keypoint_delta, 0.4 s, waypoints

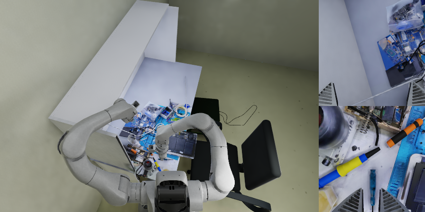R -16 1382 461, 0 100 -1, 5 1 100, 25. L -263 1046 653, -25 83 50, 68 51 -52, 119. Camera 1435, -2 82 57, 100 3 0

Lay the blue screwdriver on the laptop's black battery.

R499506501501501506500500497 L499498502498504500494494503
